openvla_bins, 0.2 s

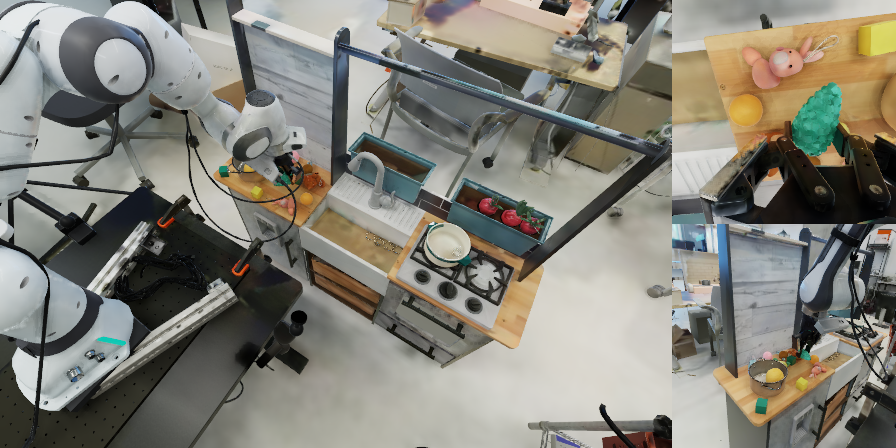R -160 -152 1098, 7 45 89, -79 -53 32, 45. Camera 926, 0 -53 -85

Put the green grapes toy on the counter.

127 133 137 128 129 128 15
